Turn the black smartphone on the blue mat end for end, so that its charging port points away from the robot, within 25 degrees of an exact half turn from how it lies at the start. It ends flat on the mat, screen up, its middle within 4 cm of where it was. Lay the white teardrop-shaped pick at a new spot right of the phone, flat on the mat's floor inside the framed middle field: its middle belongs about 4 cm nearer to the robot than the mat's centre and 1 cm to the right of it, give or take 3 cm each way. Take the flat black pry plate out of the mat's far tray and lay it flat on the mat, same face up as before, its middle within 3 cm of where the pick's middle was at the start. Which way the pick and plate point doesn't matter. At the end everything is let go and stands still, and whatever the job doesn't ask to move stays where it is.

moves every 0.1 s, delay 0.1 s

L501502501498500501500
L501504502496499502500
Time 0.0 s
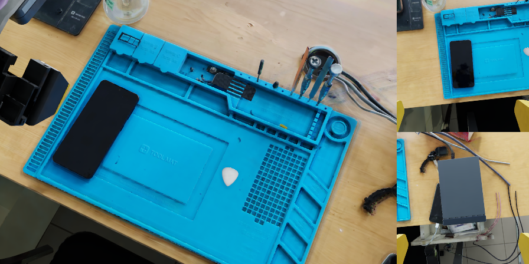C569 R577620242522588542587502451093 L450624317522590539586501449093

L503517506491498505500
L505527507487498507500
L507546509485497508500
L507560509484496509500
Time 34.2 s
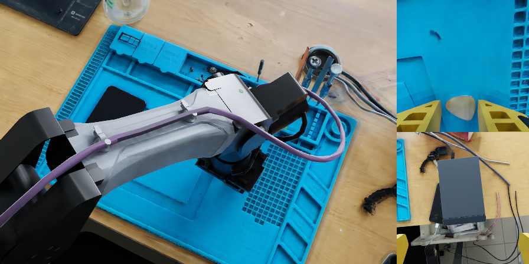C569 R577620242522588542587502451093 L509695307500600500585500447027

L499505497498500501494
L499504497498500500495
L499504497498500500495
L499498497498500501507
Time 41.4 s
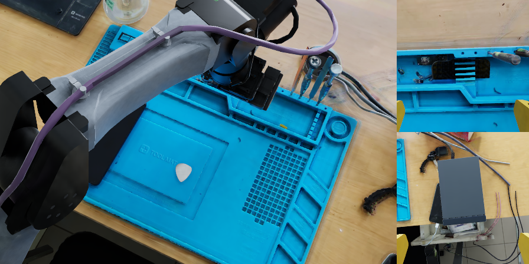C569 R577620242522588542587502451093 L510682342507597522590503456092

L501497500
L501497500
L501502502
L501507503
L501513505501498500500
L500520507
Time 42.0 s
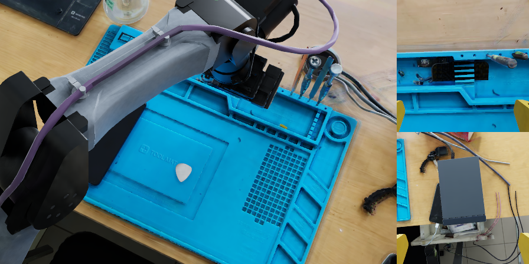C569 R577620242522588542587502451093 L511682342508597522590502456092

L498528506499497501500
L497534505498497502500
L496533501498498502500
L497529499
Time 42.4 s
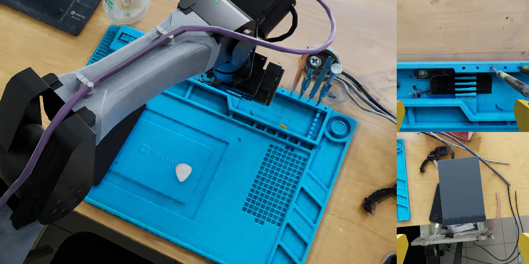C569 R577620242522588542587502451093 L511686345509597523591502458092

L497525498
L498523498
L498524498
L497524498
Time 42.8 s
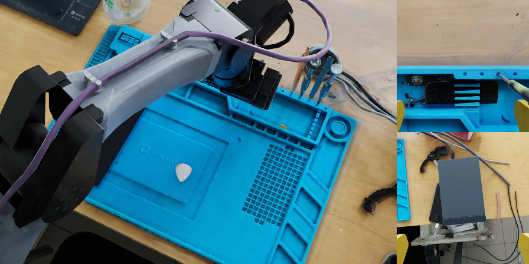C569 R577620242522588542587502451093 L511691345509597524591502459092

L497520497
L497516497
L496513496
L496513496
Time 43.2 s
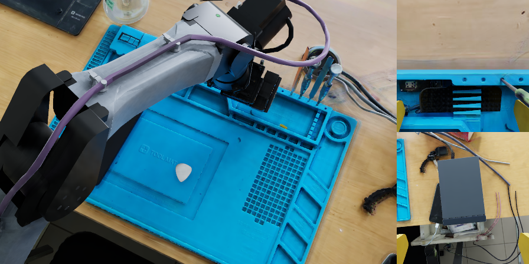C569 R577620242522588542587502451093 L511693345509597524591501459092

L496513496498500502500
L495513495498500503500
L495513495498500503500
L495513495498500503500
L495513495498500503500
L495513495498500503500
L495513495498500503500
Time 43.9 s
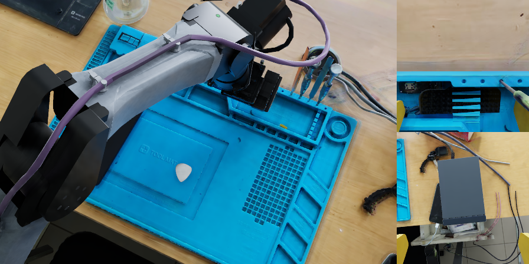C569 R577620242522588542587502451093 L512693345510597524591501459092

L496511496498500503500
L497508497
L498506497
L498506497
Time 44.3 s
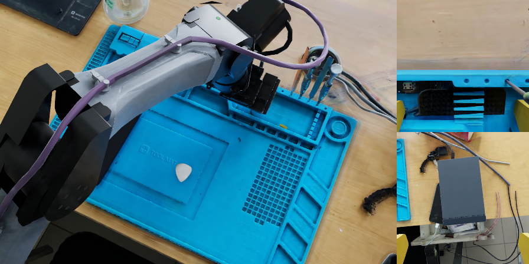C569 R577620242522588542587502451093 L511695345508597524591502459092

L498506497
L498506497
L498506497
L498506497
L498506497
L498506497
L498506497
L498506497
L498506497
L495505498
L493505499
L493505499499500501495
L494505499499500501495
L494505498499500501494
L493505498499500502494
L492505499499500502494
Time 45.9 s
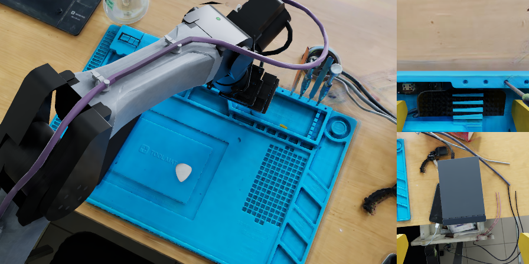C569 R577620242522588542587502451093 L511695345509597524591502459085

L492505498498500502494
L492505498498500502494
L493505498498500502494
L493505498498500502494
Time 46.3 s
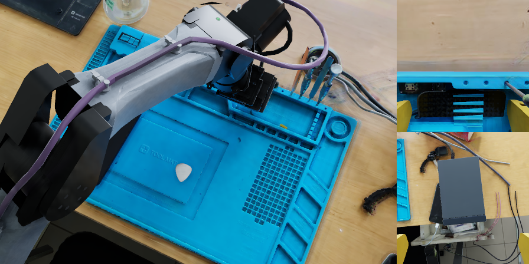C569 R577620242522588542587502451093 L511695345509597524591502459079

L493505498498500502494
L493505498498500502494
L493505497498500502494
L493505497498500502495
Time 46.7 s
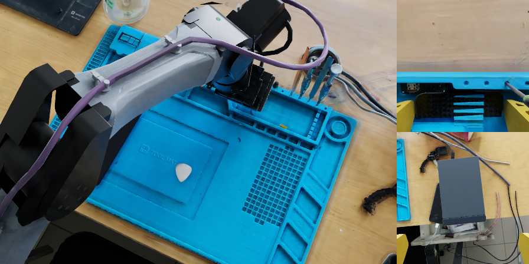C569 R577620242522588542587502451093 L511695346509597525591502459074

L493505497498500502495
L493505497498500502507
L493505497
L493505497
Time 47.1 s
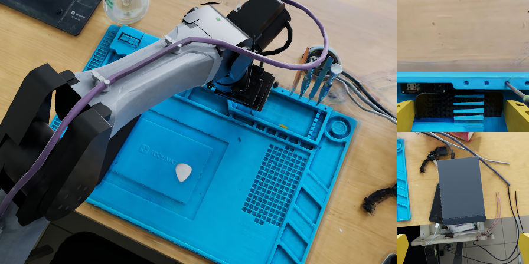C569 R577620242522588542587502451093 L511695346509597525591502459073

L493505498
L493505497
L493505497
L493505497
L493505497
L493496497
L493486497
L493470498
L494455499
L497454498500501500500
L498460496501502498500
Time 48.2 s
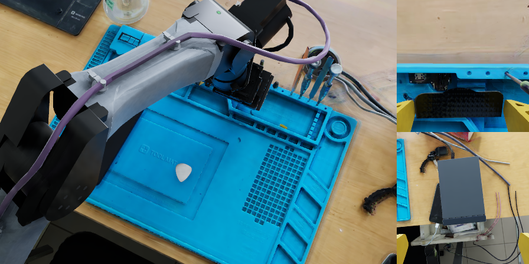C569 R577620242522588542587502451093 L510691345507597523591503459073

L496472473500506499500
L498473456500510498500
L501468436502513495500
L511461423503517492500
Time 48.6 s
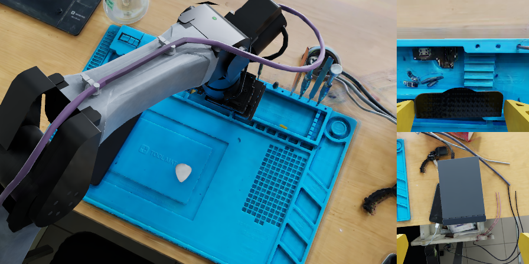C569 R577620242522588542587502451093 L506692338503598520590506458074

L515463415502519492500
L521465427503518488500
L519474453504513487500
L516481471503509487500
